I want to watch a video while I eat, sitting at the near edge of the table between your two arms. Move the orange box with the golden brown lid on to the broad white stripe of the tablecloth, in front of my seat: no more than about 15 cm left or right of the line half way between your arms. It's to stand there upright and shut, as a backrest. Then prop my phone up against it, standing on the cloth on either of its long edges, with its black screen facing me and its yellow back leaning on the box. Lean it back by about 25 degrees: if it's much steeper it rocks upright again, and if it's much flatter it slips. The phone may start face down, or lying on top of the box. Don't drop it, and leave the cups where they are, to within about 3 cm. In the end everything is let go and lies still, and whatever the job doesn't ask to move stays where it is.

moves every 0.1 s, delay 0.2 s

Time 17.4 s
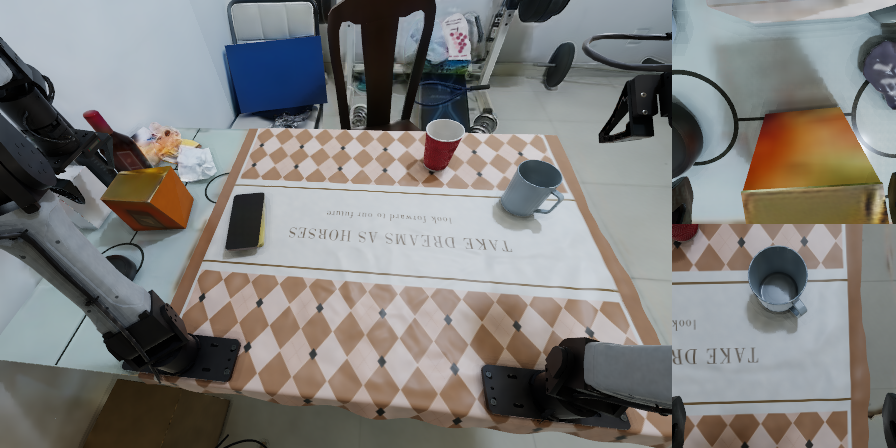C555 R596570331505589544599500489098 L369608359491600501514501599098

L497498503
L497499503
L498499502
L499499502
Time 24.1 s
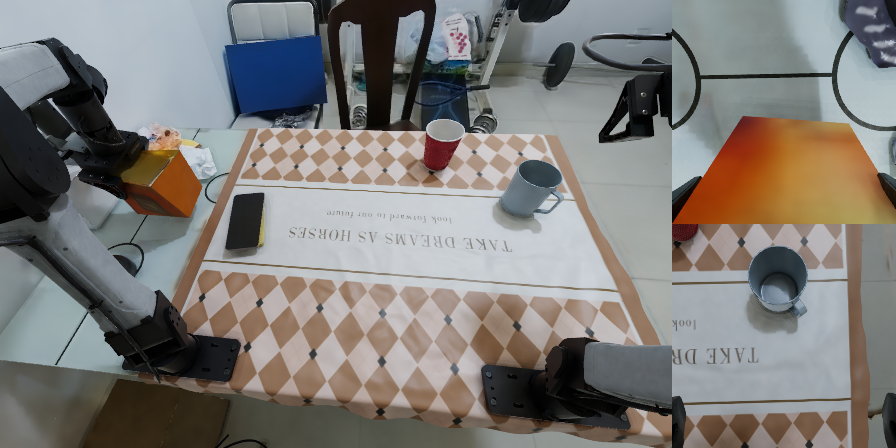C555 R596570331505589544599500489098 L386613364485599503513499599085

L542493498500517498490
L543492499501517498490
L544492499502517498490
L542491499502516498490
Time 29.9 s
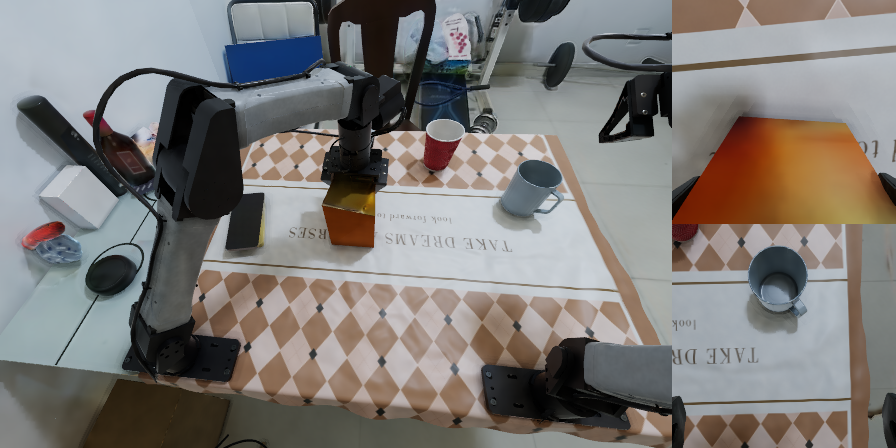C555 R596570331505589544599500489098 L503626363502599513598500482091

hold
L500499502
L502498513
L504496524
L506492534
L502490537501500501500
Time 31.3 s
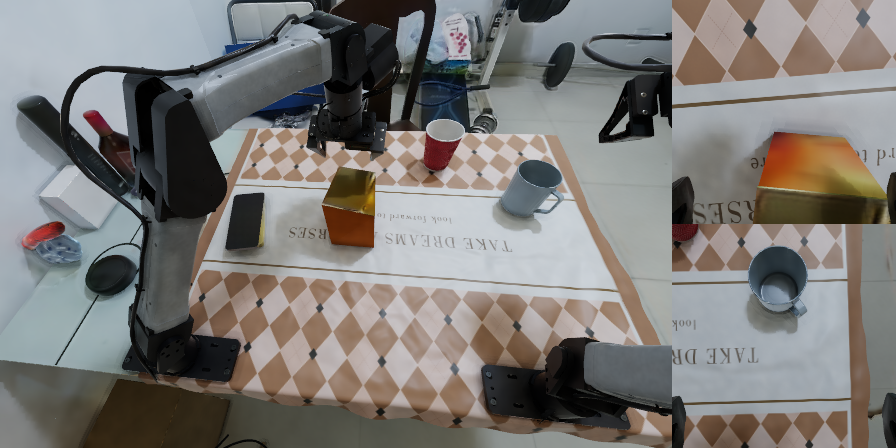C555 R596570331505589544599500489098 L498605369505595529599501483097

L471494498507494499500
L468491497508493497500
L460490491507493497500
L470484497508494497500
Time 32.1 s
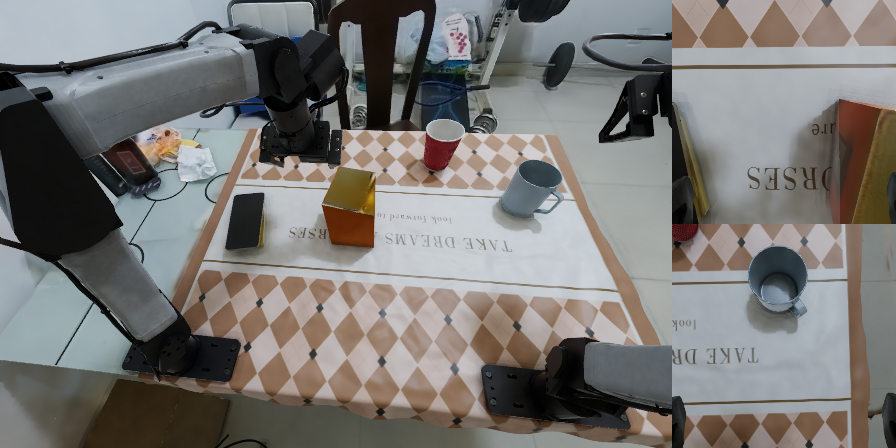C555 R596570331505589544599500489098 L478605360502594534600501491097

L474497498508495498500
L473502497508496498500
L464509491506495499500
L472503496506496499500
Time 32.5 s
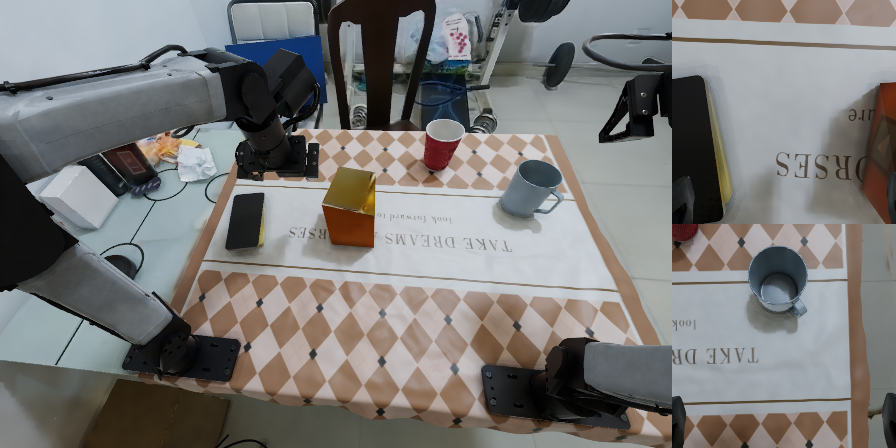C555 R596570331505589544599500489098 L467608355501594535600501496097

L475503498507497498500
L475507497507497498500
L469513493506496499500
L476507496506497499500
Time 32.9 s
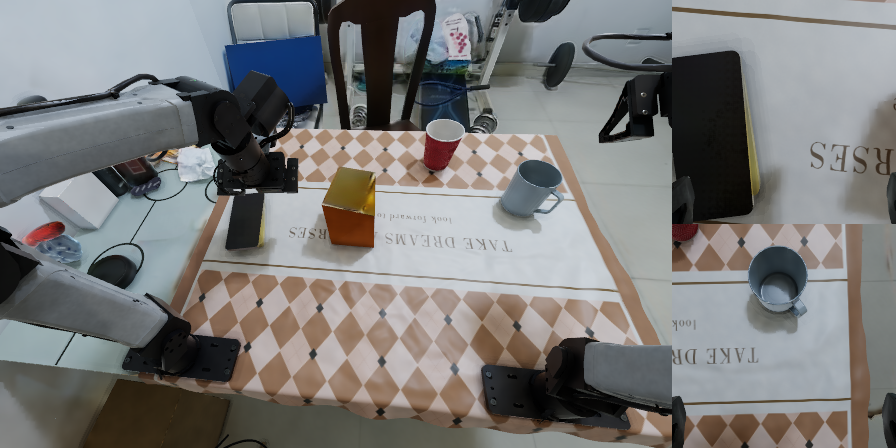C555 R596570331505589544599500489098 L457613351499593536600501500097

L483504500506498498500
L486503501506499498500
L485504500505498498500
L487503500505499498500
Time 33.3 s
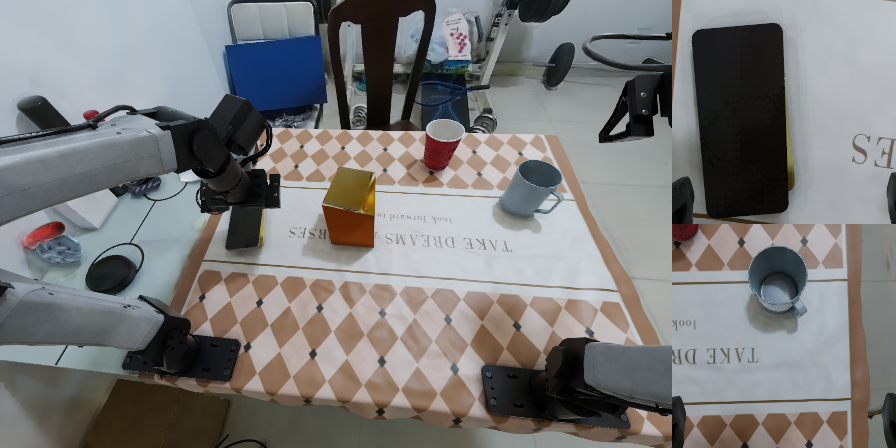C555 R596570331505589544599500489098 L449619347497593537600502504097

L490500501505499498500
L493499502505500498500
L494498502504500498500
L494499502504499498500
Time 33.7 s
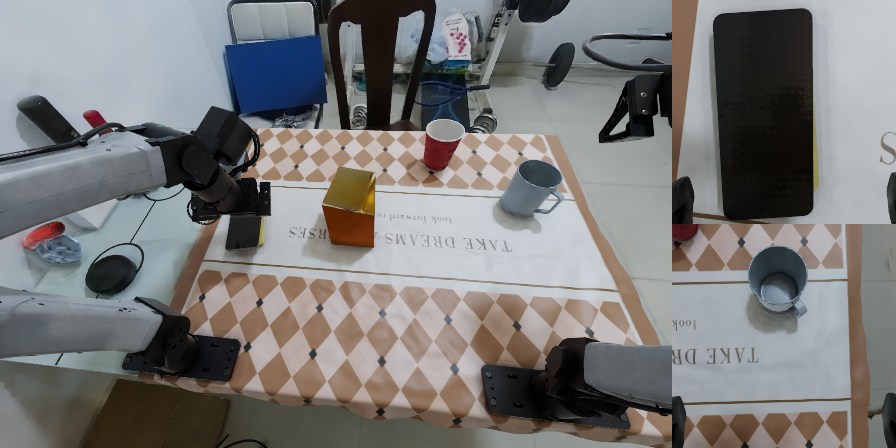C555 R596570331505589544599500489098 L444621345496593538600502506097

L494499502504499498500
L494500501504499499500
L496498503504500499500
L498496504504500499500
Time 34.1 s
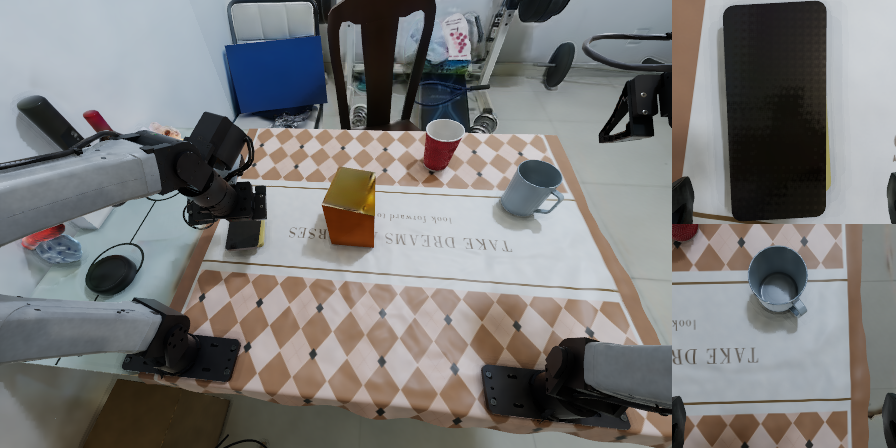C555 R596570331505589544599500489098 L442623344496592538600501506097

L499495505504500498500
L500494505504500498500
L500495504503499498500
L500495504503499499500
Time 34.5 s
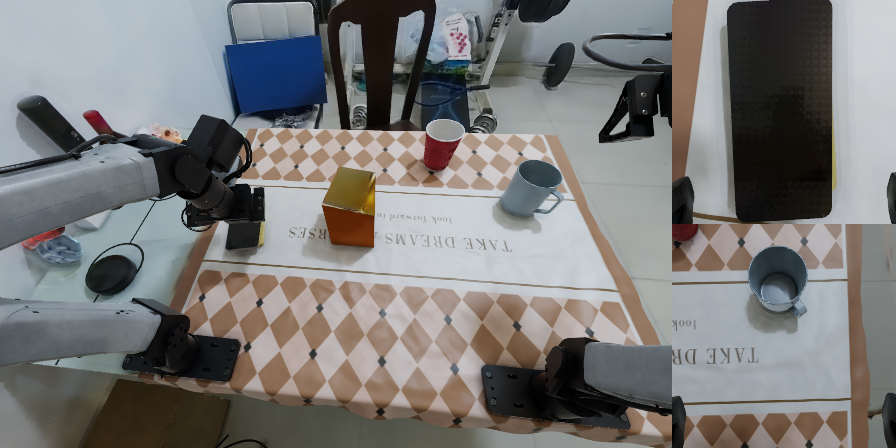C555 R596570331505589544599500489098 L441624344496592538600501506097

L500496503503500499500
L500496503
L499498502
hold
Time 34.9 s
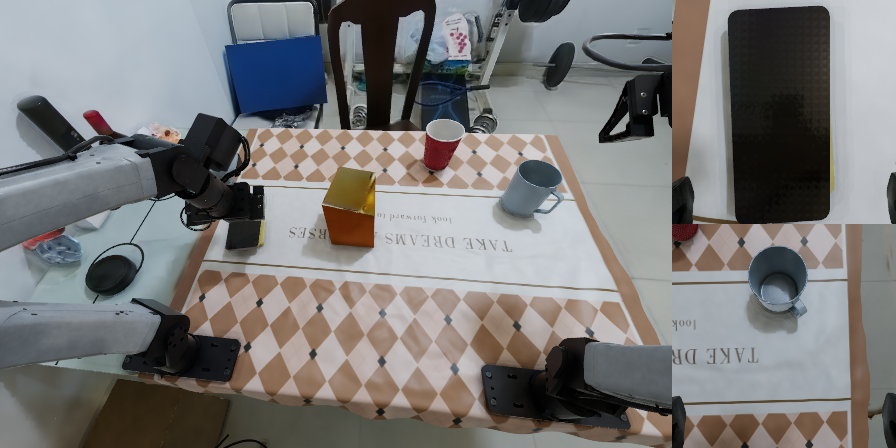C555 R596570331505589544599500489098 L441622345497591540600500506097

hold
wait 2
L499514506
L498526511500499500500
L498526511
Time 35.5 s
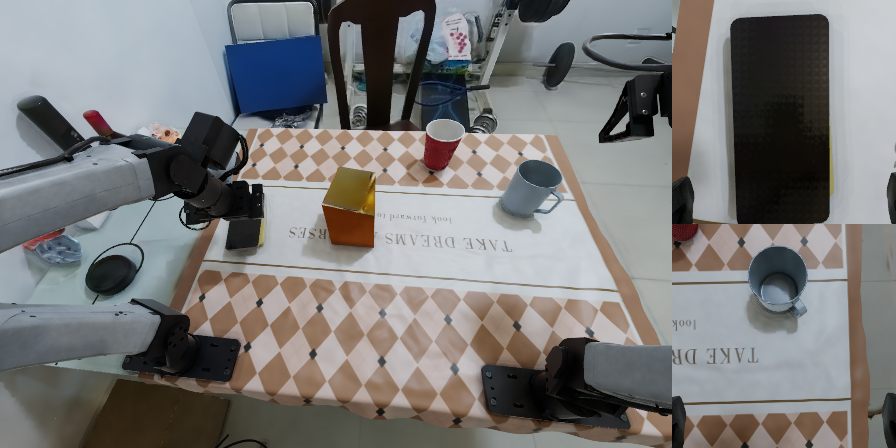C555 R596570331505589544599500489098 L441622346498591542600500506097

L500524513
L502517516
L501517517
L501515512
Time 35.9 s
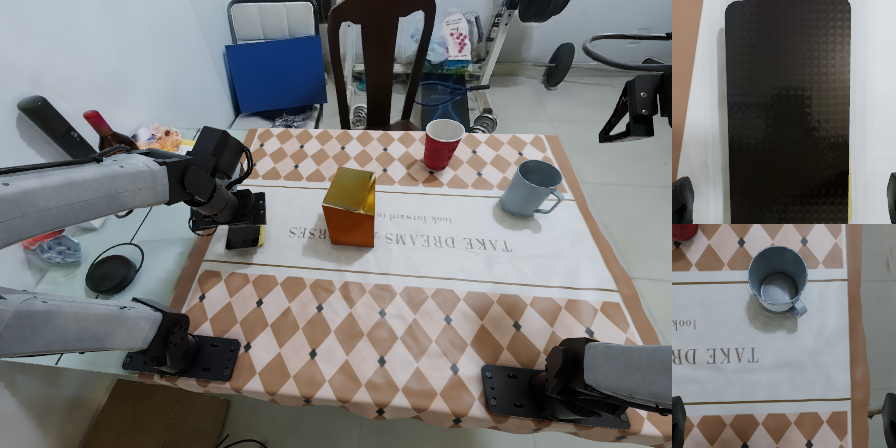C555 R596570331505589544599500489098 L440630348496592540600501508097

L501512511
L502510510
L501511508
L501511506
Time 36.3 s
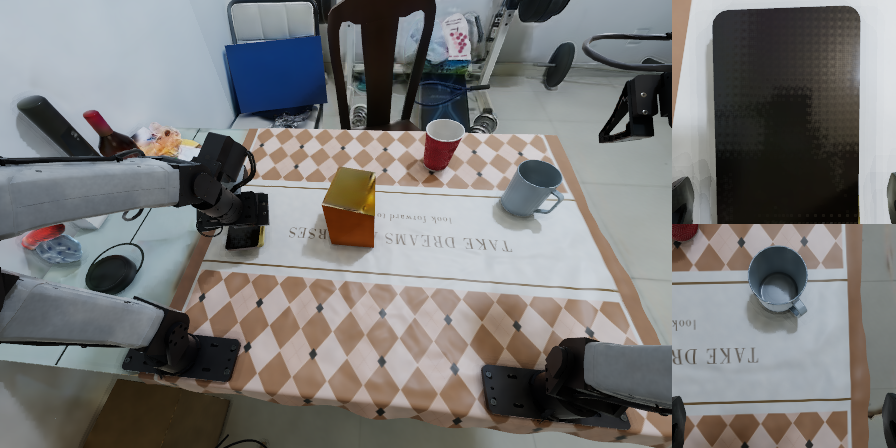C555 R596570331505589544599500489098 L440635351497591541600500507097

L500510506
L500510506
L500510505
L501507503
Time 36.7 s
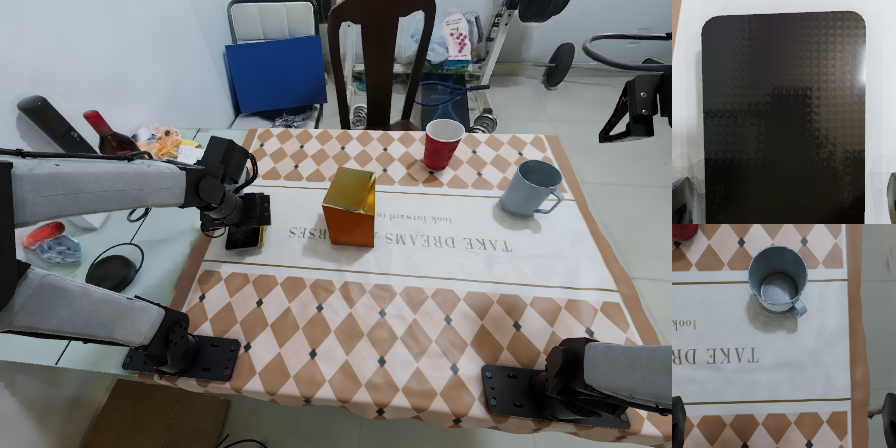C555 R596570331505589544599500489098 L440638353497591542600500507097

L501505502
L500503502
L500503501
L500503500
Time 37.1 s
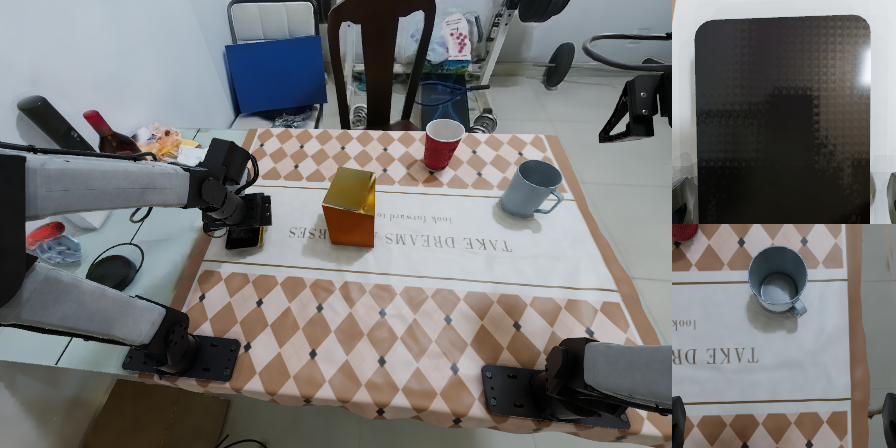C555 R596570331505589544599500489098 L440639354497591542600499507097

L500503499
L500503499
hold
hold
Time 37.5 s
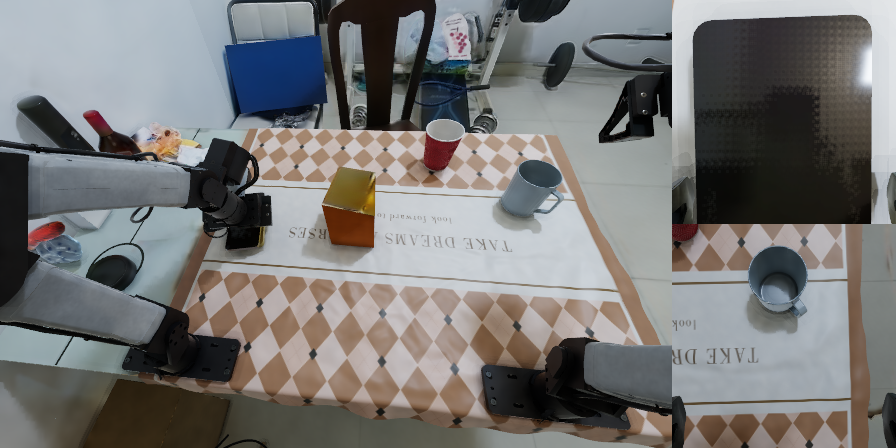C555 R596570331505589544599500489098 L440640354497591542600500507097

hold
hold
L500500500500500500462
L500500500500500500462
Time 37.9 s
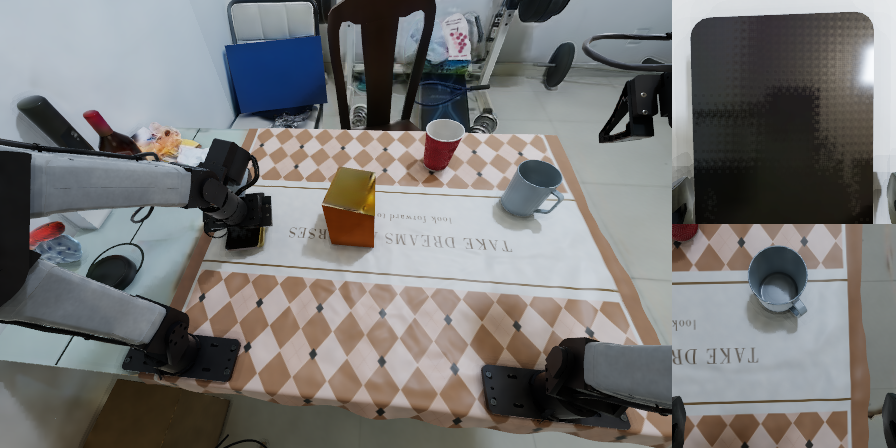C555 R596570331505589544599500489098 L440640354497591542600500507097

L500500500500500500480
L500500500500500500484
L500500500500500500484
L500500500500500500484
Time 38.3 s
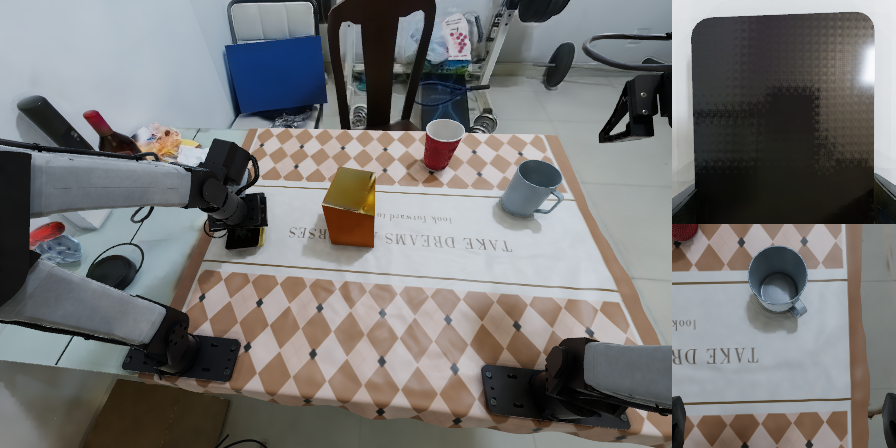C555 R596570331505589544599500489098 L440640354497591541600500507077

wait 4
R491501500500496502500 L501485500
R483502500500492504500 L501470500
R481503500500491504500 L501466500
R475504499499488506495 L508456499506505502490
R471505498499487506495 L515451497510510503490
R474504497499488506500 L514458496510510504490
R471505496499487507500 L516460496513513505490
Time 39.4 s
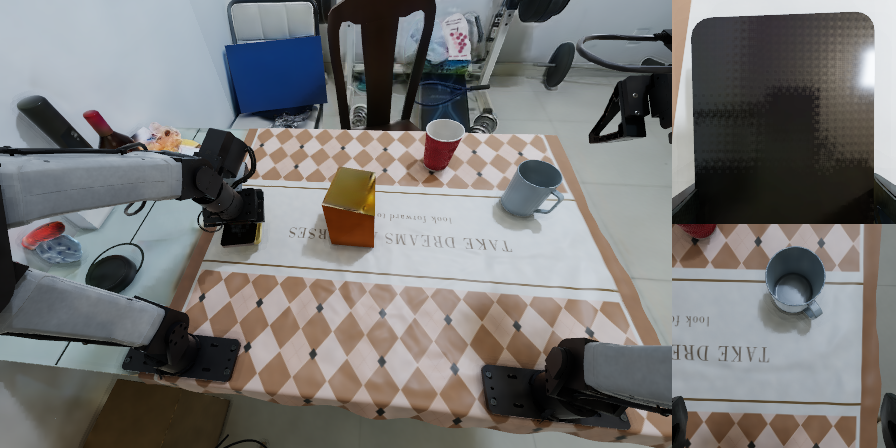C555 R592570332499589545600503496095 L440633352497592540600500505077

R469504496499486507500 L517463495515514507490
R464505496499483508495 L521462492517517508490
R462505495499482509495 L522464490518518509490
R462506495499482509495 L519467489518518510490
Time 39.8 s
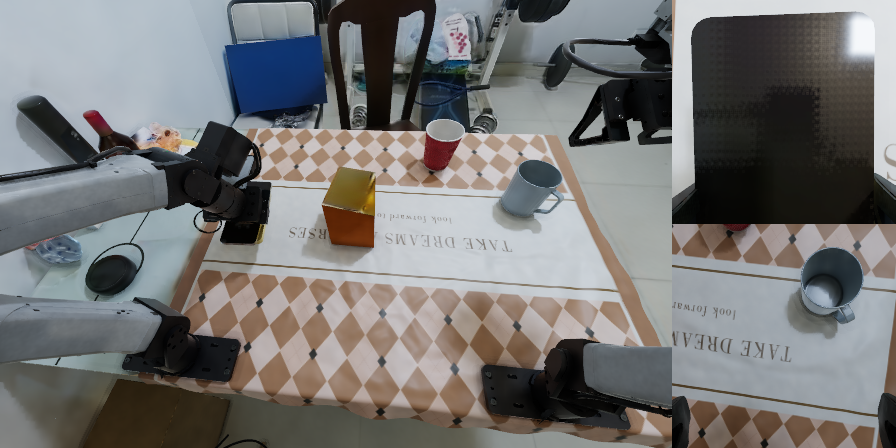C555 R584572333490589544599508507093 L447624348502587549599504489077

R462505494499482509500 L518468490518517510490
R461504495499482509500 L518467491519517509490
R462504495499483509500 L519466493520517508490
R462504496499483509495 L520466494520517508490
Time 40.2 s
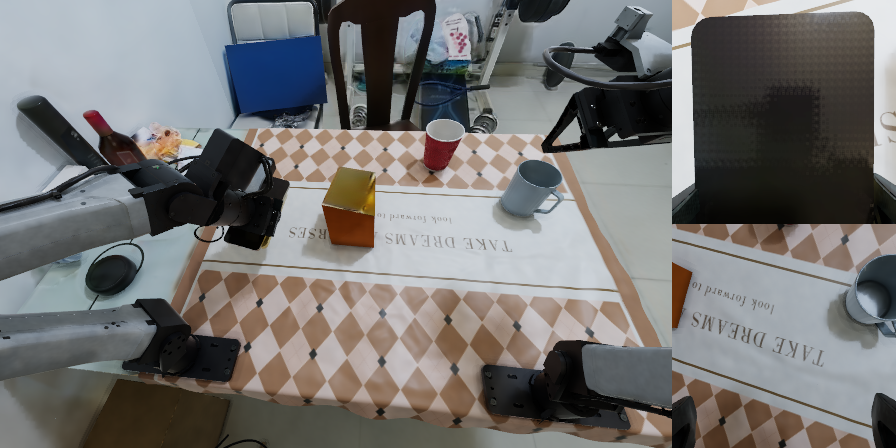C555 R574573333476588541596516522087 L455617342509580559594513468077

R463505497499483510495 L521466495520517508490
R463505498500482510495 L523466497521517507490
R463506499499482510500 L524466499522516505490
R463506500499482510500 L525466500523516504490
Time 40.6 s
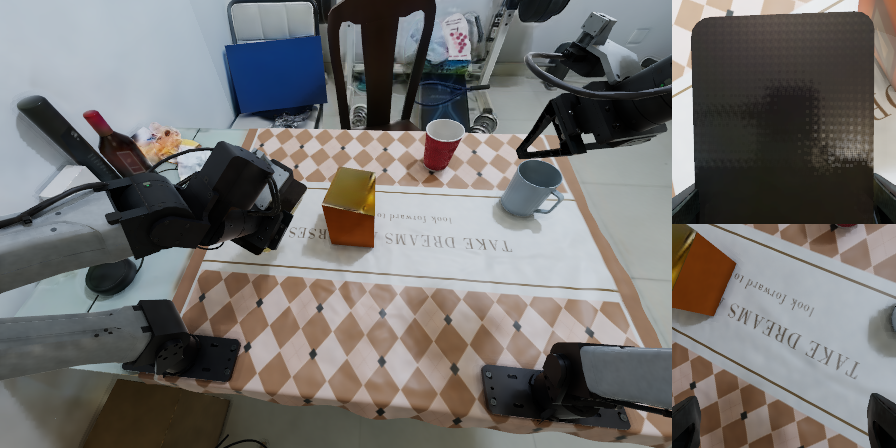C555 R564574332464586536590522537083 L462612337517573566583526450077

R463506500499482510500 L526466501523517503490
R463505499499482510494 L527465503523517502490
R462505498499482510494 L528465504523517502490
R462505498500482510495 L530465504523518501490
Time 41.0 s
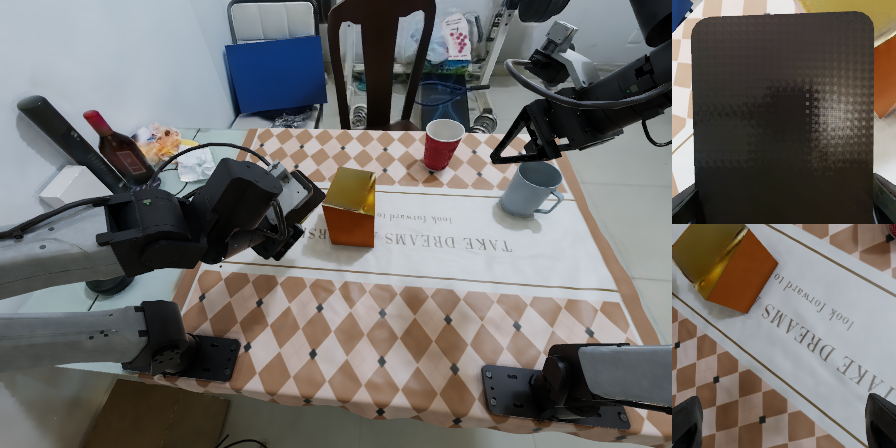C555 R554576332452583528581529550080 L469608334526565571567541438077

R463505498499482510500 L532465503522519500490
R463505498499482510500 L533466504522519500490
R463504498499482510500 L535467504522520499490
R463503498500482511495 L538469503521521499490
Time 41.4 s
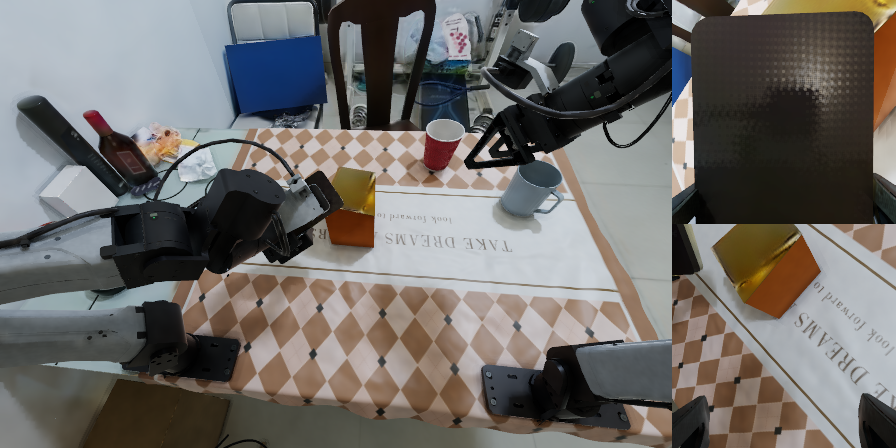C555 R544577332443580520570535562074 L475606333536557573550555433077

R463502497500483511495 L539471502520522499490
R462504497499483511494 L541469501520523498490
R460506496499483511500 L541468501520523497490
R461510496499485509500 L541467501521524496490
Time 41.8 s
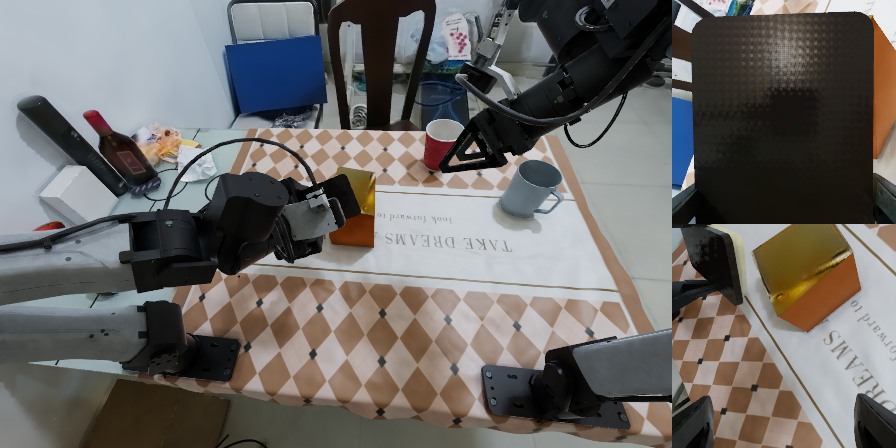C555 R534579333435575510557540572069 L483605334547551572530567433077

R462512496499487508500 L542466500521524496490
R466515496499491507500 L541465501521524496490
R470517497499494506500 L540464501520523495490
R479512498498497504500 L531463501517517493490
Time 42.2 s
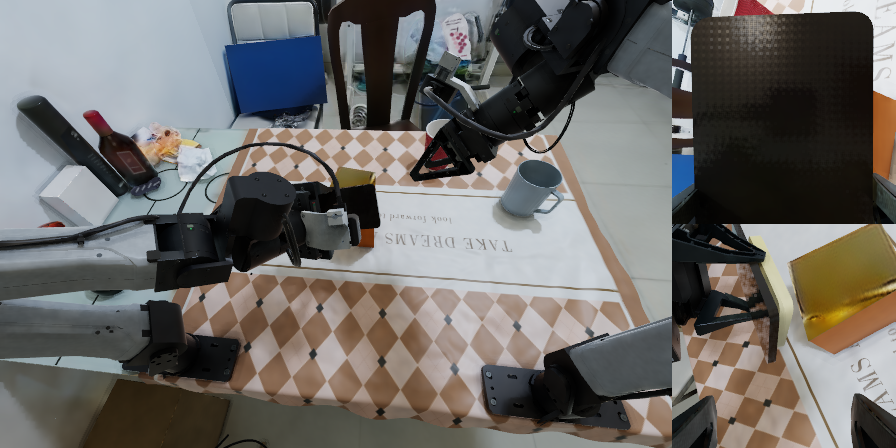C555 R524582332430571501544543579067 L492605333560547565509577437077

R481510500498498504494 L523461501513511490490
R482509500498499503494 L517460502510506488490
R482512498497499503500 L513461503508503488490
R486511497497499502500 L511463504507502488490
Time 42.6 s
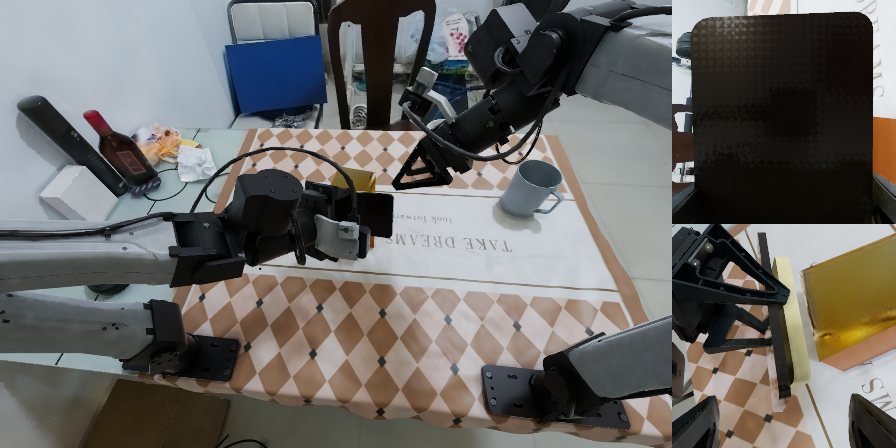C555 R518586332428569499540542581063 L498605333568545559495582443077

R489509498497500502500 L511464505507501488490
R490509499 L510465505506501488490
R489510498497500501500 L508469504505500489490
R489510497 L506476503504500492490
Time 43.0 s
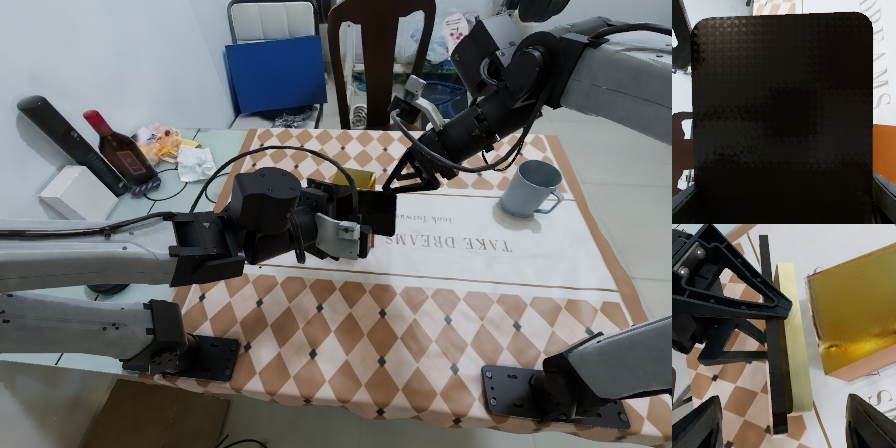C555 R514589332427568499539543581062 L500603333570541558496584445077

R489510497 L503486501502500495490
R490511498 L501495500
R493510498
R495508499 L499503499
